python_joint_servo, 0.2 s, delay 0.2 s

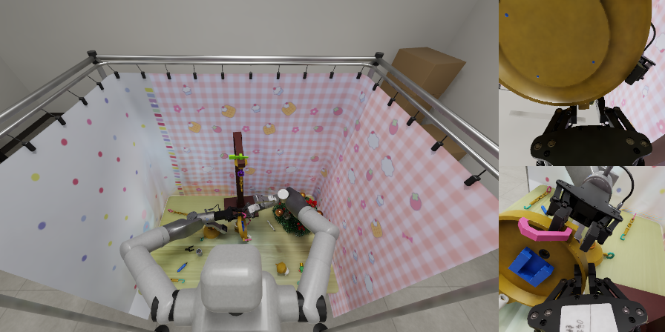R joints 86 28 -114 -56 81 -31 71, 456 7 186, -27 92 -28, 92 33 19, 8. L joints -75 45 108 -83 78 26 57, 432 16 241, 6 -98 20, 97 1 -23, 23. Camera -113 -31 1173, 69 0 -72, 0 -100 1
right.servo_j([1.501, 0.484, -1.995, -0.982, 1.416, -0.537, 1.244])
right.gripper.move(0.008)
left.servo_j([-1.312, 0.793, 1.888, -1.444, 1.357, 0.455, 1.002])
left.gripper.move(0.023)

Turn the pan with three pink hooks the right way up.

right.servo_j([1.501, 0.484, -1.995, -0.978, 1.417, -0.537, 1.244])
right.gripper.move(0.000)
left.servo_j([-1.304, 0.826, 1.891, -1.424, 1.348, 0.453, 1.061])
